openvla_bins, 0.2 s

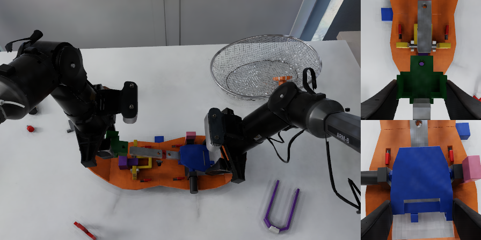R 66 81 657, -58 47 66, -3 -83 56, 66. L -143 43 587, 15 55 82, 6 83 -56, 51. Camera 643, 0 -56 -83

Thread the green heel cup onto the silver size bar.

128 128 128 128 128 128 64 128 129 128 128 128 128 23
